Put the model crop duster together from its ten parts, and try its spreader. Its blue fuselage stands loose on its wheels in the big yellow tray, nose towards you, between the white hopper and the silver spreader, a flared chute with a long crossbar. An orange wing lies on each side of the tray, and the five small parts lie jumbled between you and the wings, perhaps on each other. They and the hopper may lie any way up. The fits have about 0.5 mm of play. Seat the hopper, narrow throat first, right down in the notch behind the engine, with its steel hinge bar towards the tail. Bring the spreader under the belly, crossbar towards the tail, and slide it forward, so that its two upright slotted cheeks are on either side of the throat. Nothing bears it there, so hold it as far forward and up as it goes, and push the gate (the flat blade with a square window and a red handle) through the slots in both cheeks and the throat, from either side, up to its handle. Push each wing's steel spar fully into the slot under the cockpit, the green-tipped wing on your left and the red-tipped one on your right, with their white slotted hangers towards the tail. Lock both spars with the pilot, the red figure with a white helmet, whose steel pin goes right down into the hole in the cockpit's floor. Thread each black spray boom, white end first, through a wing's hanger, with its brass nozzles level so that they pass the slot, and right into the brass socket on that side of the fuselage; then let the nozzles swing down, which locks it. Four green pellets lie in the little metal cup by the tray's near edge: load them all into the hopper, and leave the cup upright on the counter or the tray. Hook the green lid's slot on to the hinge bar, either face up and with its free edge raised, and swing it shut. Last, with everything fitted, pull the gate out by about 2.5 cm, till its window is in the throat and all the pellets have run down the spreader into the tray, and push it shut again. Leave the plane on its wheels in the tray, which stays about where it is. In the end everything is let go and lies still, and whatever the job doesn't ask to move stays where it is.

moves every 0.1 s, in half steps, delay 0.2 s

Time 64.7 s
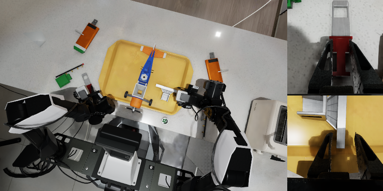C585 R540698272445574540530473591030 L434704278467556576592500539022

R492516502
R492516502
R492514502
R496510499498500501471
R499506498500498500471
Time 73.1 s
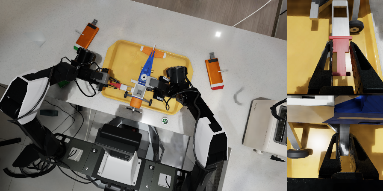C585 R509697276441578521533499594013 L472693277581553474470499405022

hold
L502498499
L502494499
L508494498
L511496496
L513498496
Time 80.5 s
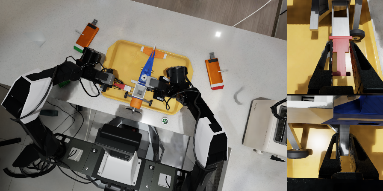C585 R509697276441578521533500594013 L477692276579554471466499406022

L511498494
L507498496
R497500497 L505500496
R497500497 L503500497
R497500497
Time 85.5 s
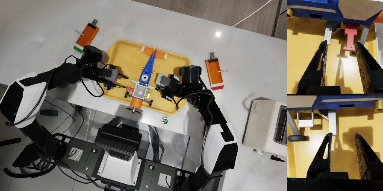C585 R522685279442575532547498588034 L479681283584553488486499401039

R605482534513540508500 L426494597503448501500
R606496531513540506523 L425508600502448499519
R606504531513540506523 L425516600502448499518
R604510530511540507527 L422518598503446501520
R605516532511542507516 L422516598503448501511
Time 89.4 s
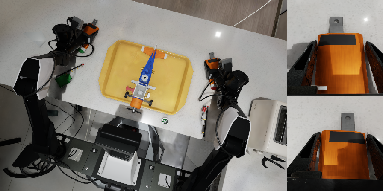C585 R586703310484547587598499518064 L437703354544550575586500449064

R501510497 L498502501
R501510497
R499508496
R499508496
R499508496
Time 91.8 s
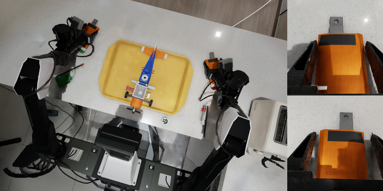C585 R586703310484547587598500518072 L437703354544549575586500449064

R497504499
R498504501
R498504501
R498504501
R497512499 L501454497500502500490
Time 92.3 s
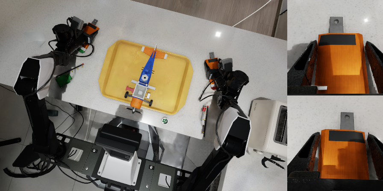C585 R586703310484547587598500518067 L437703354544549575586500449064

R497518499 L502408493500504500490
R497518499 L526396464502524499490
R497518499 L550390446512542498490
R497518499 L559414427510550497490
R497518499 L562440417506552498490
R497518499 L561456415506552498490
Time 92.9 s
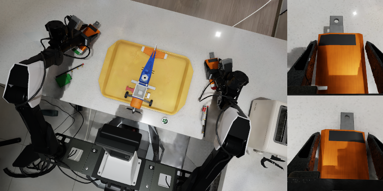C585 R586703310485546587598499518067 L444690342561552559570498429064

R497518499 L563460415506554498490
R497518499 L563460415506554498490
R497518499 L564460417507554496490
R497518499 L564462417507554496490
R497518499 L566470416503554497490
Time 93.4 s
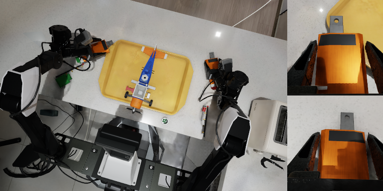C585 R586703310485546587598499518067 L460688316582553519524498403064

R497518499 L568476416503554497490
R497518499 L568484416503554495490
R497518499 L566498416503554495490
R497518499 L564508419503552497490
R497518499 L560502445501530497490
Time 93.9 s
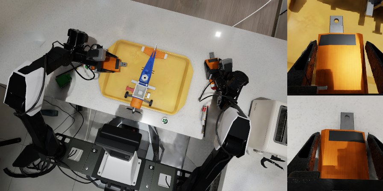C585 R586703310485546587598499518067 L473688296583553483481499402064

R497518499 L555492474501510497490
R497518499496500501460 L532482494505502496490
R497518499496500501460 L515478501506502494490
R499518498496502501460 L506480506505500494490
R499518498496500501460 L504480507505500494490
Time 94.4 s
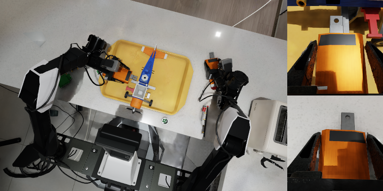C585 R586703310484546587598499518064 L482691288579553471467497406064

R499518498496500499460 L504480507505500496490
R499518498 L504482507505500496490
R499518498 L503486503
R499518498 L502490499
R499518498 L502492499
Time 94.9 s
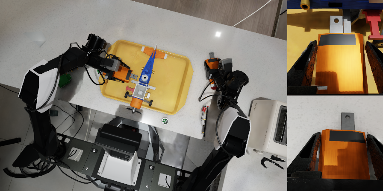C585 R586703310484546587598499518064 L483689288580553472467499405064

R501518497 L500496500
R501518497
R499518498
R499518498
R499518498
R499518498
R499518498
R499518498
R499518498
R499470496497500499490
R498422494499498498490
R461404477502480499490
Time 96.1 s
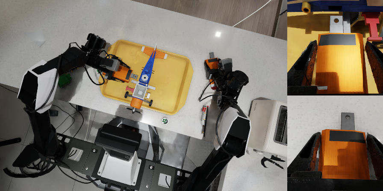C585 R586703309484548586598499518064 L483688288580553472467499406064

R426386471511462496490
R410382468518456496490
R403380472523452495490
R402390470525450494490
R397402466522448497490
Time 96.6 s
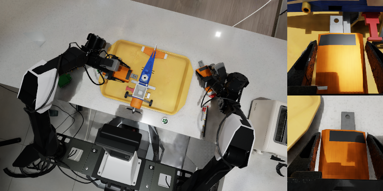C585 R569698296459556572589506545064 L483688288580553472467499406064

R390410464523448499490
R399416465522450497490
R401428464520450498490
R399438467521450500490
R400456471521452500490 L503496501502500506490
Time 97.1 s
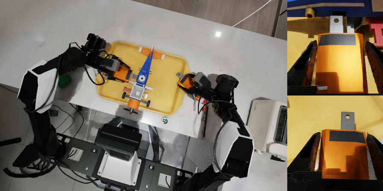C585 R543692281430555547559507580064 L483688288580553472467499406064

R400472471520454502490 L503492501506500511490
R422474498518474503490 L510490499504500507490
R443468525515492501490 L514494498
R473460534521498500490 L510498499
R489454533523500501490 L504500501
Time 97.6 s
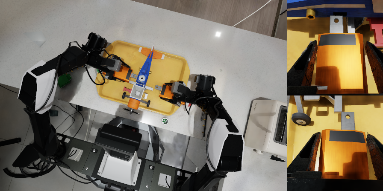C585 R521695272419554524533508594064 L484687288578557473467500405064

R501454531521502500490 L504502499
R503454529521502500490 L504502499
R502454527521500502490 L504502499
R502454527521500502490 L504502499
R502460520517502501490 L504502499
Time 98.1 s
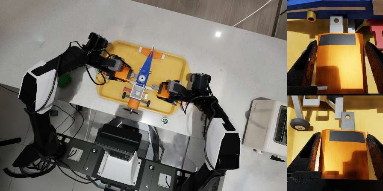C585 R520694273419553525533506594064 L484687288578557473467500405064

R502474512511502501490
R499488504
hold
hold
hold
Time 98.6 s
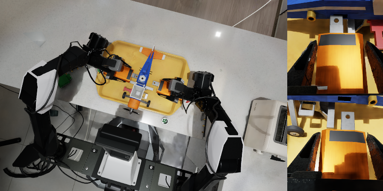C585 R521689276419551529533499594064 L484687288578557473467500405064

hold
R496496495499500496490
R493492490498502492490
R493490490498502494490
R492492496 L494498495
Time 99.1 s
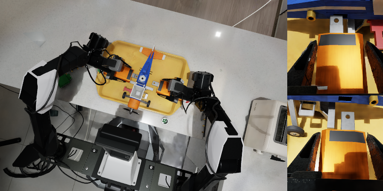C585 R520689275421553529534499594064 L484688288578557473467500405064

R492500502 L489498493501500497490
R491504505 L487496494
R489504506 L492494496
R487506506 L497496499
R491504505 L498496501
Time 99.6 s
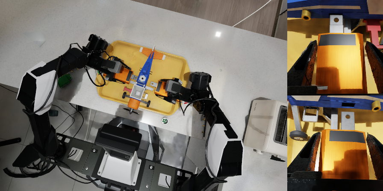C585 R518688275421554529534499594064 L484688287578556473467500406064

R497502503
R501502504 L496498501
R501502504 L496498501
R501502504 L496498501
R501504502
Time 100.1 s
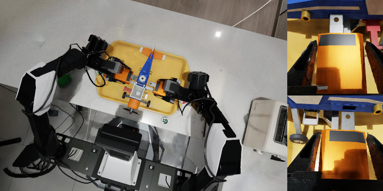C585 R516688275421554529534499594064 L484688286578556473467501406064

R501502502
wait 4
R494500502
R487500504
R489500504
R492500502
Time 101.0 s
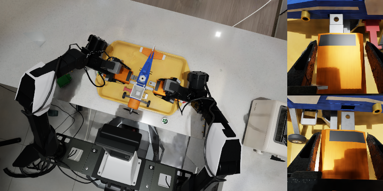C585 R516688276421554530535499594064 L483687286578556473467501406064

R495500504
R495500504
R495500504
R491500505 L499502503501502510490
R489498504 L497506505504504518490
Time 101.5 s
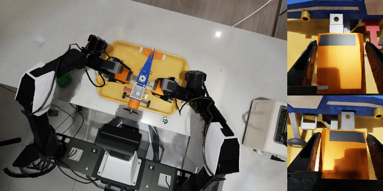C585 R514688276421554529534499594064 L483687286578556473467501406064

R487498504 L504502507504502511490
R487498504 L509502501
R490500501 L506502498
R494500500 L504502499
L502504499
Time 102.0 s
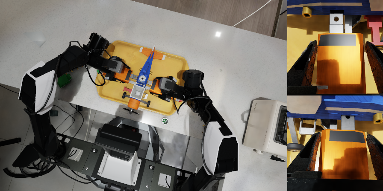C585 R512688277421554530535499594064 L483688287573563474466500406064

hold
hold
hold
hold
hold
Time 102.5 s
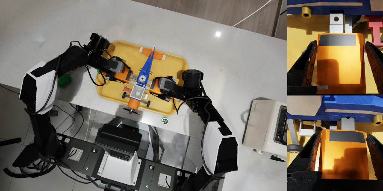C585 R512688277421554530535498594064 L483688287573563474466500406064

L499498498
L499496496
L501498496
L503498495
L505500496
L506500498
L508500498
L511502496
L513500496
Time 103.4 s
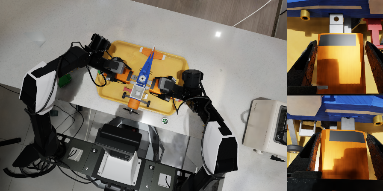C585 R512688277421554530535498594064 L484688287573563474466500406064

L513500496
L510500497
L504500499
hold
hold
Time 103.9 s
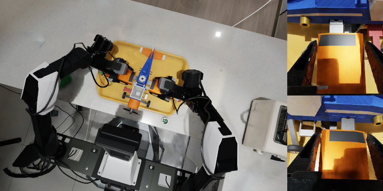C585 R512688277421554530534498594064 L487688286573563473466500406064

hold
R496498501 L504500499502500506490
R492498502 L507502496506500511490
R490498503 L511498496504502507490
R489498506 L511498496
R487498506 L512500498
R487498506 L512498498
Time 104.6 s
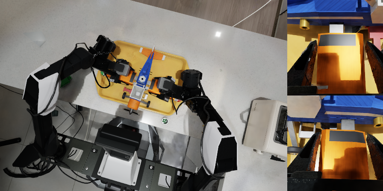C585 R510688277421554529534499594064 L488688285569567474466500406064

R494498506 L508498499
R495498506 L504498501
R497500505
hold
hold
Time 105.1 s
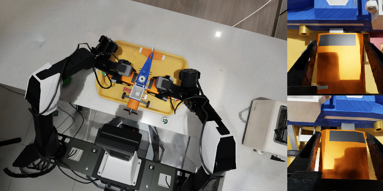C585 R509688278421554529534499594064 L489688284569567474465500406064

hold
hold
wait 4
R496500499 L504498499
R489500499503500501490 L507498496
R486500496 L508498493
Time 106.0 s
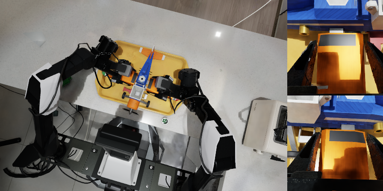C585 R508688278421554530535498594064 L489688285569568475466500406064

R482498497501498504490 L512498490
R479496498 L513496488
R477496499 L513496488499504496490
R480496498501494504490 L509496489
R480494498503494503490 L509496489
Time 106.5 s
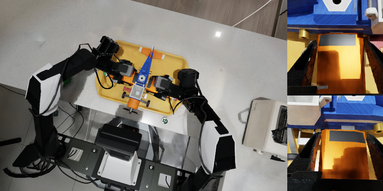C585 R508688279422554531536498593064 L490688285569568476467500406064

R482494497 L509496489
R484494497 L509498489
R484496497 L509498489
R484496495 L508496491
R484494497 L508498491
R484494497 L508498491
R484494497 L508498491
R484494497 L508498491
R484494497 L508496491
R484494497 L508496491
R484494497 L508498491
R480494498501494504490 L510496491
R477494499503492503490 L512494492
R479494498504492505490 L512494492
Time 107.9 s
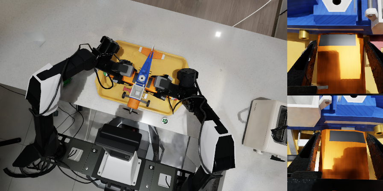C585 R507688279421554531535498594064 L491688285569568476467500406064

R480494498504492505490 L512494490501504496490
R480494496501494504490 L512494490500504494490
R482494495501494504490 L512494490500504494490
R482494495502494506490 L512496490
R482494495504494505490 L512496490
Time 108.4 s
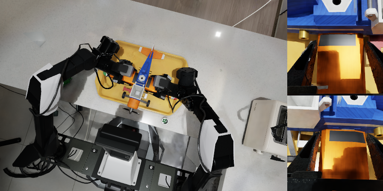C585 R507688280421554530534498594064 L491688285569568476467501406064

R482494495503494503490 L512494490
R482492495501494504490 L512494490
R482494495501494504490 L512494490
R482494495504496505490 L512494490
R484494495502496506490 L512494490
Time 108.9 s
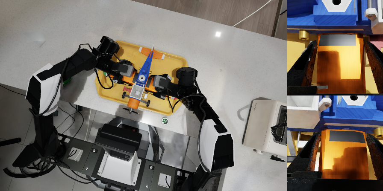C585 R507688280421554529534498594064 L491688285569568476467501406064

R484494495501494504490 L512494490
R484494495501494504490 L512496490
R482494495501496504490 L512494490
R482494495502496506490 L512494490
R484494495502496506490 L512496490
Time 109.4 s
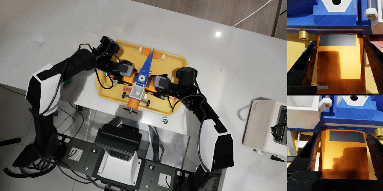C585 R507688280421554530534498594064 L491688285569568476466501406064

R484494495501494504490 L512494490
R482494495501494504490 L512494490
R482494495501496504514 L512494490499502496514
R484494497502496506510 L512496490499502496510
R486496494501496504507 L510496491499504496508
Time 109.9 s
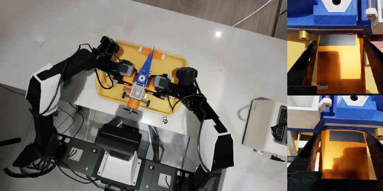C585 R506688280421553530533497594065 L491688284570568476466501406065

R501504496 L494508495
R501502496 L495506497
L495506497
R540478487 L462474512
R581452476 L428440525
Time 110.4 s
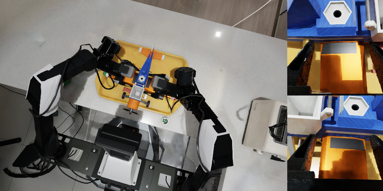C585 R504686278418551527530498595073 L492686283571565473464501407072

R575456491503506497500 L445450530504496501500
R544476507506510494500 L476478524509494501500
R516496503503504495500 L494504508
R511504503 L495510506
R511506503 L494510506
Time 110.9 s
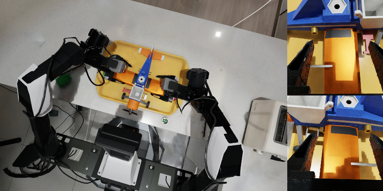C585 R513679276418550528531497595073 L485677286572565474464502407073

R511508503 L494510506
R509506501 L495508506
R507504502 L497504503
R505502503 L499502503
R504502501
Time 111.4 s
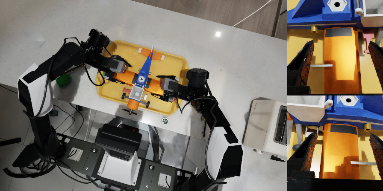C585 R513680276419551529531496595073 L485678286571566475465503407073

hold
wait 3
R508480481501500504493 L472488498499492498500
R516462459500500506493 L447472498499482496500
R523446448502498508500 L430458499501478496500
R514456466504500505500 L456466499503486497500
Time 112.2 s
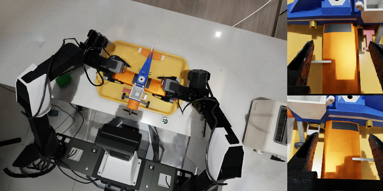C585 R515679273418550528532498595067 L480678286572566478470501405073

R519478460504500505500 L453480498501486497495
R524492442502498508500 L442488495499482496495
R531498431501498508500 L425484495501478496500
R520492456502500506500 L451482497503486497500
R518500459502500506479 L451494499501484497500
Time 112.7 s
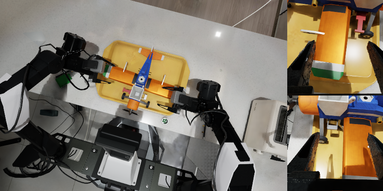C585 R520674260415545527529498596067 L466672286577564490484503401069

R521510447503498510479 L441504498501480496500
R529518434501500508489 L423508495501476497500
R520512458 L449500497501486497500
R517518461499500504500 L451504499501486497492
R516530453501498508500 L439510499501482497492
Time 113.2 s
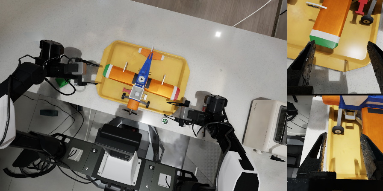C585 R526677248412539527528497596046 L451672286579562503500504400067

R521544441495500510500 L424512497502476499500
R515532462494502506500 L451504499504484499500
R512542471493502504500 L451506497503484497495
R509552470497500505500 L438508497503482495495
R512566465494500506500 L424514497501476497500
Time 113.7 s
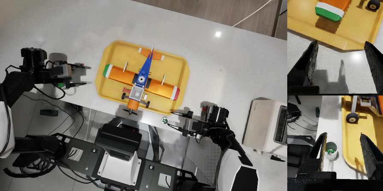C585 R529684240410535527527496596046 L439675285579559513513505401059

R507546477495500506500 L452508501500484500500
R495530491493500504500 L452512501500484500500
R485520499 L441518498501482497500
R479520500 L427526496497476497500
R482514497 L451520497495484497500
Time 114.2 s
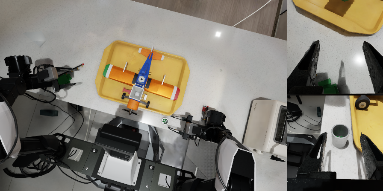C585 R530693236410533527528499596046 L424677285577558526528507404057

R490506495 L454526500497484499500
R495502497 L448532500501482497500
R495500497 L436542497501480496500
R497500497 L457530497499486496500
R497500497 L464530499497488499500
